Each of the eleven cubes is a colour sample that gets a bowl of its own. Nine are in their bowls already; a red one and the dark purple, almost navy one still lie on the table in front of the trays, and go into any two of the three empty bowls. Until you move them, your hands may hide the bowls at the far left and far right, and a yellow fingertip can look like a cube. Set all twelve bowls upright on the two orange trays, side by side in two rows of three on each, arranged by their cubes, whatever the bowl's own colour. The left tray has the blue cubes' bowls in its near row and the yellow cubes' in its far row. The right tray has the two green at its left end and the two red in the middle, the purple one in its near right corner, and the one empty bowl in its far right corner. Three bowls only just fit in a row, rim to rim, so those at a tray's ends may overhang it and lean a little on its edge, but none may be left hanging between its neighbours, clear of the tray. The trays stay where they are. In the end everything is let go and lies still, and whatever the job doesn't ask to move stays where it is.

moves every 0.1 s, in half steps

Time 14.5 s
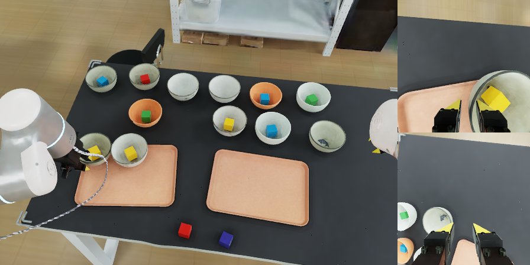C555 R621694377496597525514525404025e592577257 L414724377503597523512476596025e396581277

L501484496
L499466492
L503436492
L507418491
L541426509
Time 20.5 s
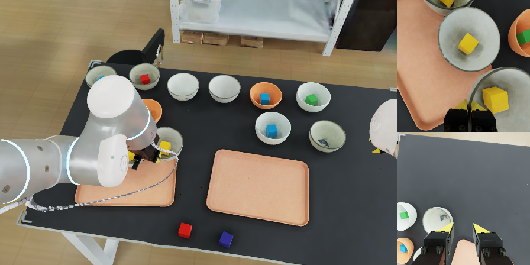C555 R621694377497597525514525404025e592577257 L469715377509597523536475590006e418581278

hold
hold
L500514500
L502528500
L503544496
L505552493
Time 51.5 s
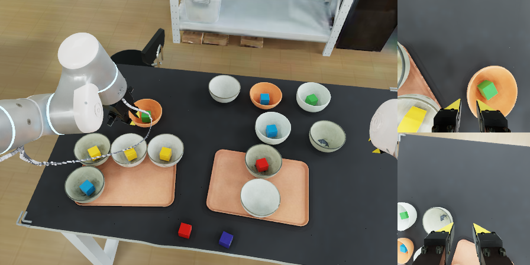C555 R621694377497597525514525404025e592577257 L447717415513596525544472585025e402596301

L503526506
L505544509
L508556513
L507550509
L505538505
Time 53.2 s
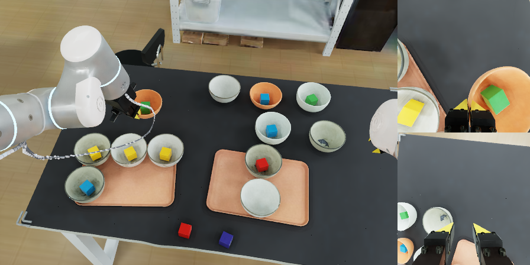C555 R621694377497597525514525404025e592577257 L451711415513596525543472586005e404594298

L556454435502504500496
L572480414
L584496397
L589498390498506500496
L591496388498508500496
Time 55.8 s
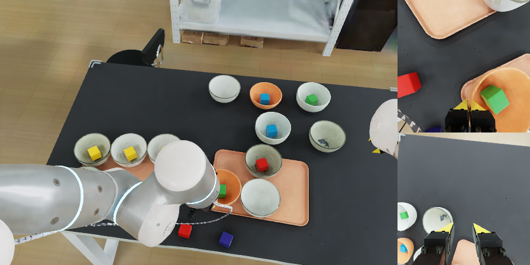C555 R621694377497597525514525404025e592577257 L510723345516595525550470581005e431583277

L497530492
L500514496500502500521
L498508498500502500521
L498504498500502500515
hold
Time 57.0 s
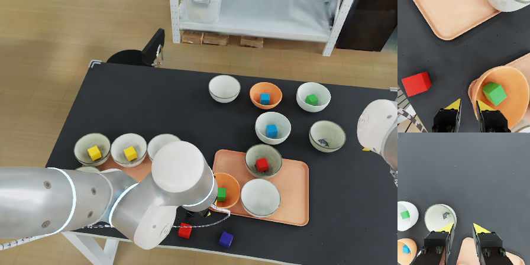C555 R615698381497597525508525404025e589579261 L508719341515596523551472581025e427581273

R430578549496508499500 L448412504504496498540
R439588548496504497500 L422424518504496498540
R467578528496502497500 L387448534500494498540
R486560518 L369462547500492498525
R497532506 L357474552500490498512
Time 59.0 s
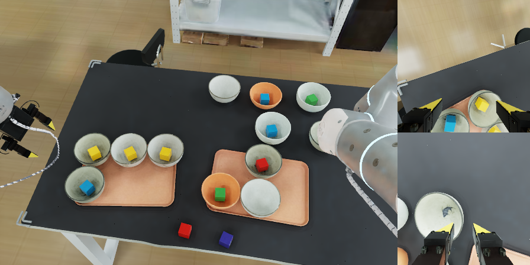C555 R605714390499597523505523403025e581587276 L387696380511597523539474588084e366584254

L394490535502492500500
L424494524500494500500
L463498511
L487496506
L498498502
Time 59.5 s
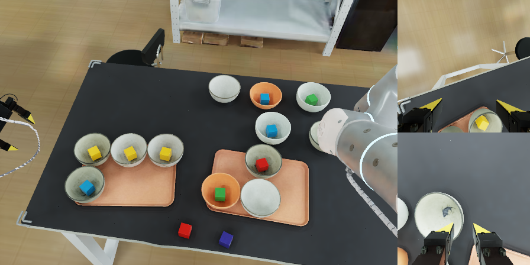C555 R605714390499597523505523403025e581588276 L374695384510597524536474590084e365585256

L498496502
L498496502
L498496502
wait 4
R500514502
R501526506
R501546508
R499558512
R499550508
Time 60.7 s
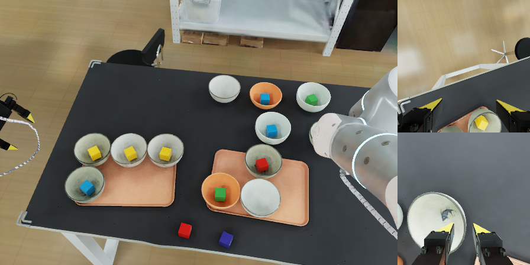C555 R605722392499597524505524403025e581591281 L374695384510597524536474590084e365585256

R500538502
R500516502498500500474
R500506500498500500474
R500500502500500500488
R500500500500500500492
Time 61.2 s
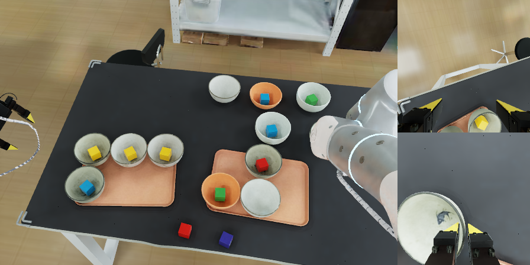C555 R605726393499597523505523403008e581593282 L374695384510597524536474590084e365585256

R500500500500500500492
R500500500500500500492
R500484498
R498466496
R482448470
R467438448
R446450410
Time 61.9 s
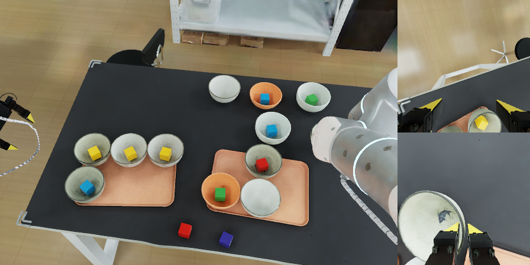C555 R601718385499597523505523403008e578587274 L374695384510597524536474590084e365585256

R436462387
R427482368
R427490366
R427494364
R427494364
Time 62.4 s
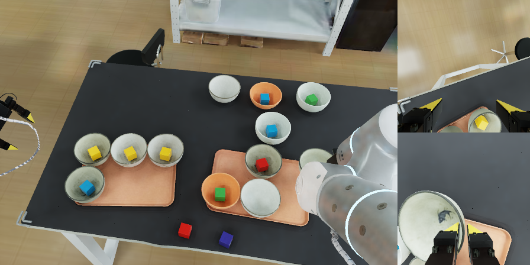C555 R585715355499597523504523403008e569576252 L374695384510597524536474590084e365585256

R429496370
R432496375
R448498408
R466500438
R482498472e470500471
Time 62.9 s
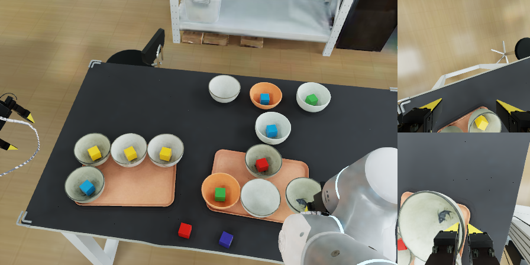C555 R574715333498597523505523403008e562572234 L374695384510597524536474590084e365585256

R493498489e476502487
R498494502
R499496504
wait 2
R498512502
R498528502504500501492
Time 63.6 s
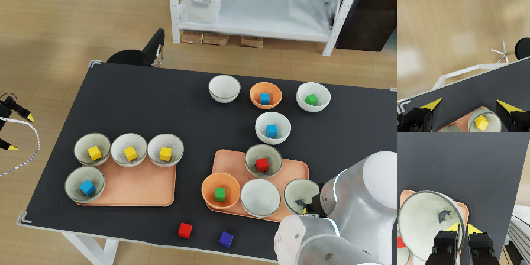C555 R573715333498597525505525403008e559572234 L374695384510597524536474590084e365585256

R498542496
R499552488500500500492e478516547
R501542492e472516538
R502528498
R500512502500500498517
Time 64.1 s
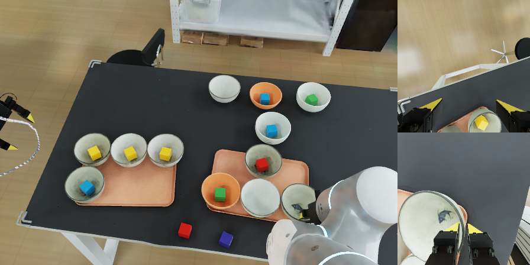C555 R572723333498596526505526404010e556575242 L374695384510597524536474590084e365585256

R500506498500500500517
R500504498500500500513
R502504498
R501504496
R501504496
R502504498
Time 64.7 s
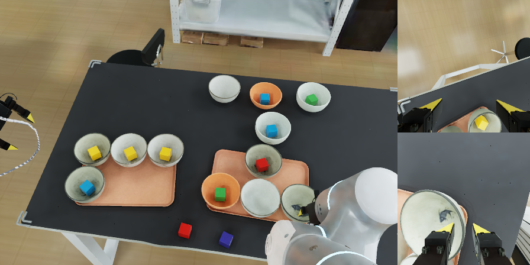C555 R572724333498596527505527404024e556575241 L374695384510597524536474590084e365585256

R501486494
R501466488
R499438492
R498420496e472490405
R493430541e470500455
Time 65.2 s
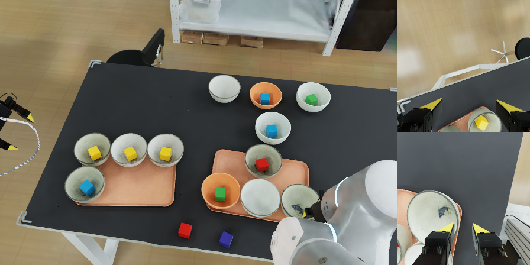C555 R572715330498597524505524403024e554573232 L374695384510597524536474590084e365585256

R491442590506496499500
R487472623504492500500
R487496639502492500500
R486512645498490500500
R486516647498490502500
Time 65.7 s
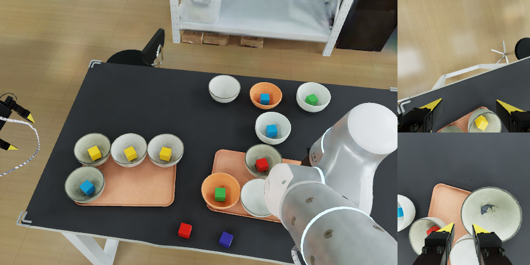C555 R569710359497597525513525404024e554577248 L374695384510597524536474590084e365585256

R486516647500490502500
R486518647500490500500
R485518641500490500500
R487516637500492500500
R491512602
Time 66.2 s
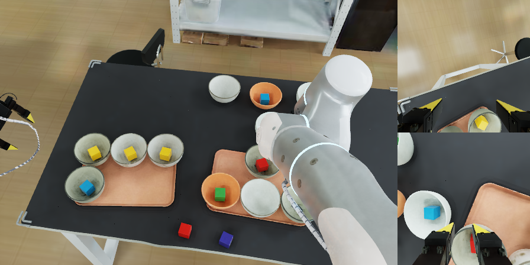C555 R565713392495597524521524405024e558588272 L374695384510597524536474590084e365585256

R495508571
R496506535
R498502514
hold
hold
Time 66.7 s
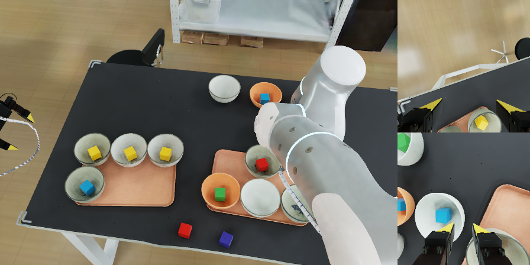C555 R565714398494597524521525405024e558592278 L374695384510597524536474590084e365585256

hold
R499514504500498500500
R497526506
R497546508
R496558513
R497550508
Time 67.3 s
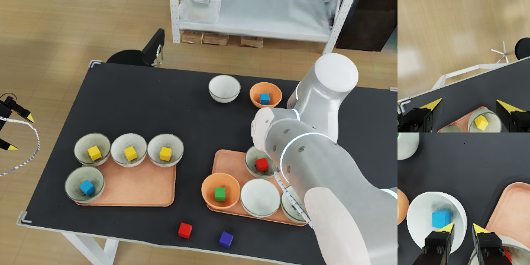C555 R564722400494597524522525406024e558596282 L374695384510597524536474590084e365585256

R499536506
R499516504500500500476
R498506502500500500476
R500500502500500500489
R500500502500500500491
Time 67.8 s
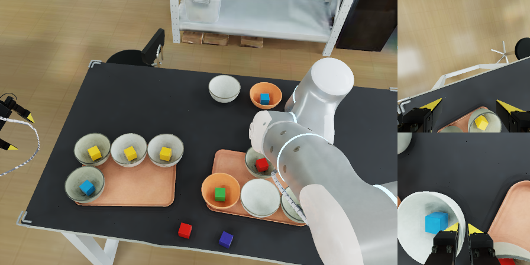C555 R564725401494597524522524405009e557598284 L374695384510597524536474590084e365585256

R500500502500500500491
R500500500500500500491
R500482500
R500466500
R490436499
R477414497504498501491
R454412488504496501491
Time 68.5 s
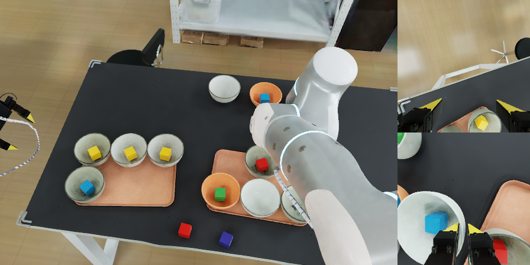C555 R561716399494597523522523405009e557594279 L374695384510597524536474590084e365585256

R437422476
R411444463502496500491
R394458455504494500491
R378476443502492500491e461478442
R371488437500490500491e459482443
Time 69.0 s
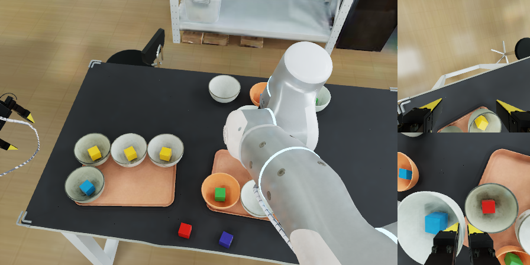C555 R539706389493597524523524406009e549588266 L374695384510597524536474590084e365585256

R367494434500488500491
R367494436502490498491
R367494436502490498491
R367496436502490498491
R367496438502490498491
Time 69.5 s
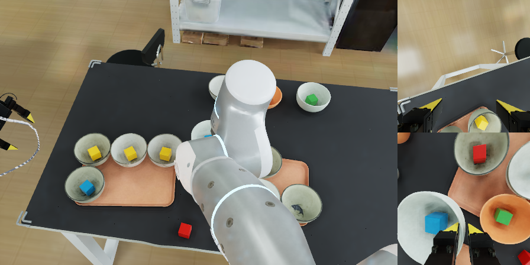C555 R509706374492597523528524407009e537587254 L374695384510597524536474590084e365585256

R367496438502490498491e460504455
R367494438502490500491e462504456
R365494438502488500491
R365494438502490500491
R365494438502490500491
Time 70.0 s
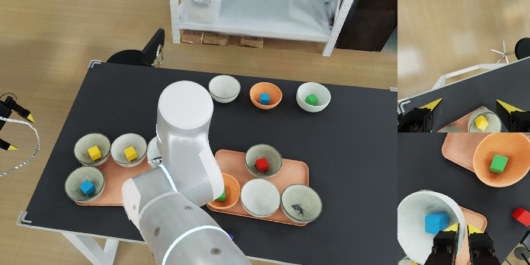C555 R479706360491597522533524409009e527589245 L374695384510597524536474590084e365585256

R367500438502490500491
R367506438502492500491
R384522446502492500491
R402534454502492500491
R440540471
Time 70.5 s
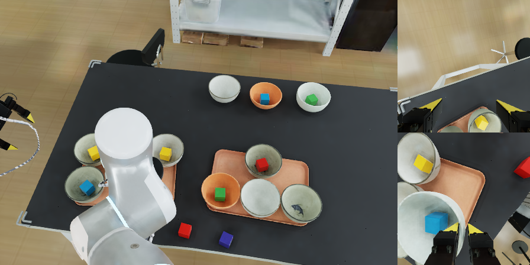C555 R453711348490597522537525410009e517595239 L374695384510597524536474590084e365585256

R468540484
R489522495
R496508499
R498498502
R498496502
R498496502
R498496502
R498496502
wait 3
R498514500
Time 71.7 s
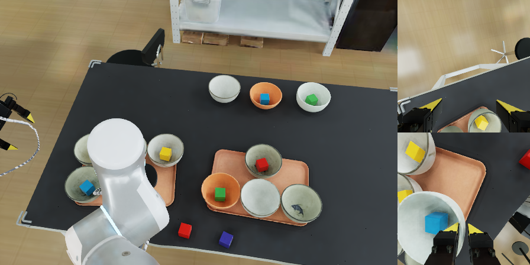C555 R450715346490597523538525411009e514598239 L374695384510597524536474590084e365585256

R498528498
R501546496498500496491
R503554494
R501542496
R501530496498498498491
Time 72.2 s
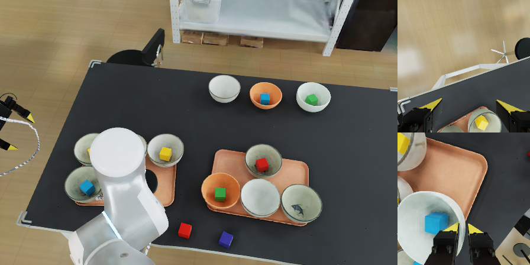C555 R450723346490597522538524411009e511601241 L374695384510597524536474590084e365585256

R500516498498498500516
R500508498498500500516
R500504498498500500513
R501504496
R501506496
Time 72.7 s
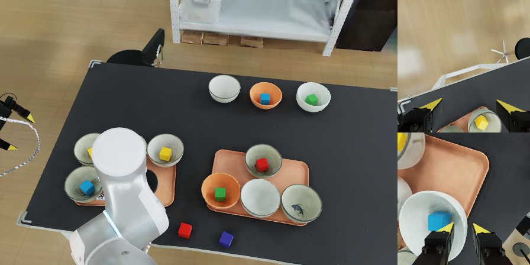C555 R449723347490597522538524411025e511601242 L374695384510597524536474590084e365585256

R501506496
R501504496
R503488494
R505470491
R509440491
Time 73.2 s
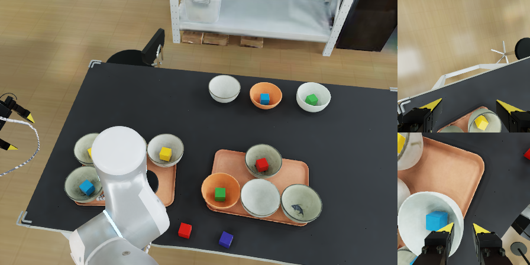C555 R451721345491597520538522410025e513599241 L374695384510597524536474590084e365585256

R511420493
R534426516
R557444539
R589474566502504500500
R607492581502506500500
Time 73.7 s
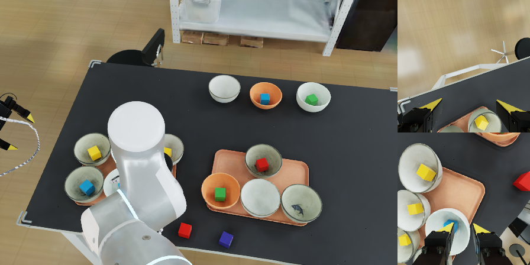C555 R462709352490597522540524411025e521593242 L374695384510597524536474590084e365585256

R616504588500508500500
R616508590500508502500e547492571
R614510591500506502500e549496572
R614512587498506502500
R614510591500508502500
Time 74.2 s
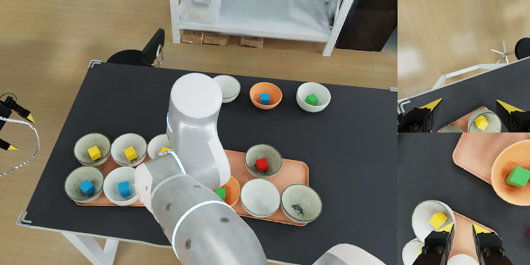C555 R489711373491597523537525411025e531592257 L374695384510597524536474590084e365585256

R610508593500508502500
R610508593500506502500
R612508593502506502500
R614508593502508502500
R612508591500508502500
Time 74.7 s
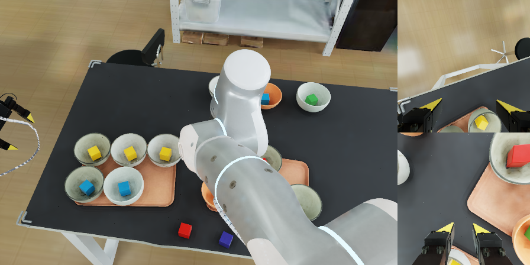C555 R514713394491597524535526410025e542595273 L374695384510597524536474590084e365585256

R612508593500506502500
R613506595502506502500
R614508593502506502500
R612508593502506502500
R615508595502506502500
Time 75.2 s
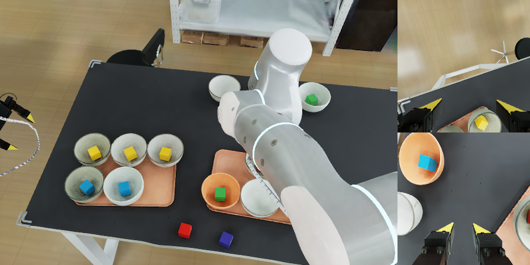C555 R539714416491596525533527409025e554603288 L374695384510597524536474590084e365585256

R615508595502506502500
R610506589502506502500
R603506586
R577506565e552546542
R550506544e538534530
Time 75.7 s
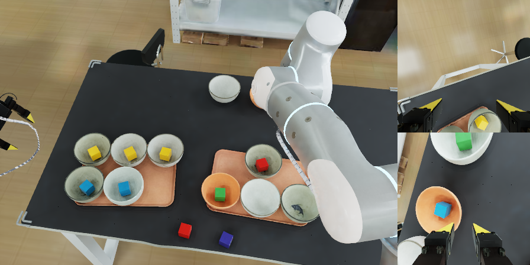C555 R562716434491596526531528409025e567614300 L374695384510597524536474590084e365585256

R519506520
R505500509
hold
hold
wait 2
R499512504
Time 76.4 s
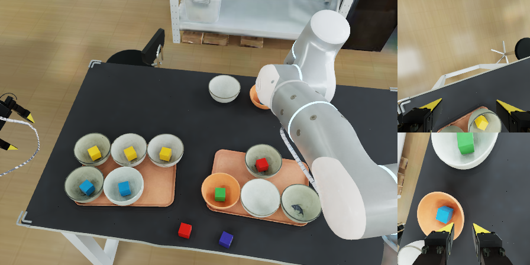C555 R563716435491596527530528409025e569617302 L374695384510597524536474590084e365585256

R497524508
R497546510
R498558512
R497552508
R499538506
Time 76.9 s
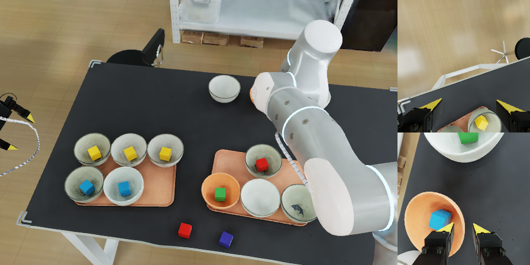C555 R563726438491596526530528409025e568622305 L374695384510597524536474590084e365585256

R499516506500502500475
R500506504500502500475
R500500502500500500488
hold
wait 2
R500484500
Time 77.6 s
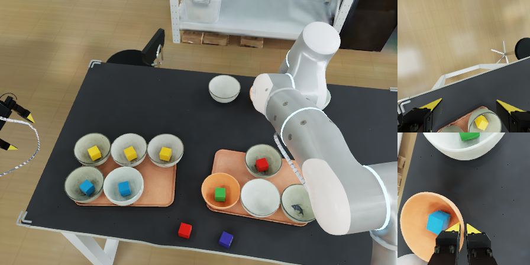C555 R563727438491596526530527409005e568623305 L374695384510597524536474590084e365585256

R500468500
R493434495
R485408490
R467404476
R455416461
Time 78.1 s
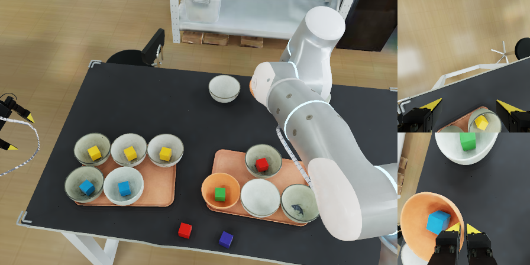C555 R559713434491596526529527408005e567614300 L374695384510597524536474590084e365585256

R438440435502496500496
R426454421
R411474402
R404484395500496500496
R400492390498494498496e462438424
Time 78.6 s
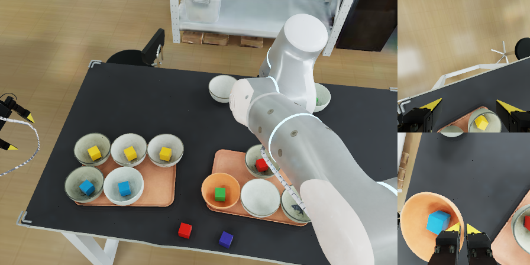C555 R541706415491596527530529409005e558599285 L374695384510597524536474590084e365585256

R401494387498494498496
R397494388500492500496
R399496388500494498496
R400496390500494498496
R400496390500492498496
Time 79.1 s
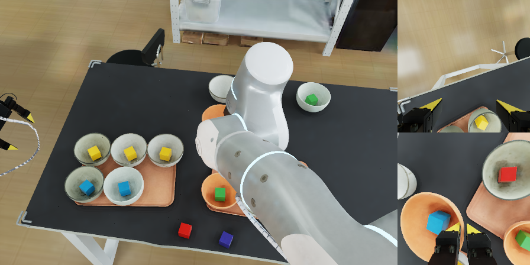C555 R518705390490596526532528410005e548589267 L374695384510597524536474590084e365585256

R400498390500492498496
R400498390500494498496
R400500390500494498496
R400500390502492498496
R402506391502492498496
